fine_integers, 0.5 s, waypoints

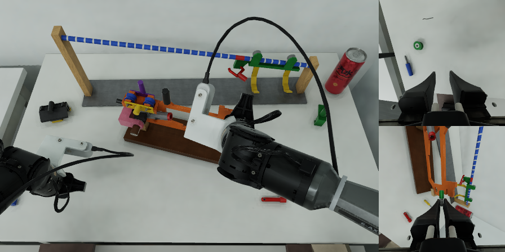R 280 -91 205, 62 -9 -78, 74 -24 63, 6. L 197 310 72, 17 19 -97, -8 -98 -20, 29. Camera -4 -7 705, 50 2 -87, 1 -100 -1
28008,-9096,20487,20539,15613,6424,563,19691,30997,7202,-29297,1456,-2365,2884

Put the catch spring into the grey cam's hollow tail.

31019,232,17419,18096,16795,7212,0,19695,30979,7203,-29297,1462,-2366,2962
